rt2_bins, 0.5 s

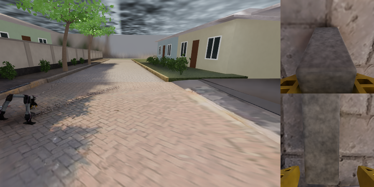R 364 13 116, 17 30 -94, 94 -35 6, 64. L 412 160 87, 7 -9 -99, 93 -34 10, 42. Camera -1555 -2605 1122, 93 22 -28, 23 -97 0

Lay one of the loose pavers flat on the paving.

0 126 114 168 131 94 133 78 127 128 135 109 80 131 254
